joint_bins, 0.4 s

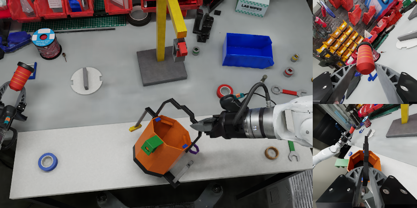R joints -140 6 152 -124 139 53 -4, 365 -77 195, 24 78 -58, 51 -61 -61, 9. L joints 53 -2 -26 -81 -36 -31 8, 583 480 114, 98 -20 -4, -17 -63 -76, 42. Camera 94 51 899, 44 -4 -90, -8 -100 0

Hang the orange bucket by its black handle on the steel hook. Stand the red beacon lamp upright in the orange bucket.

135 155 139 131 97 133 138 0 117 127 119 126 178 127 113 0
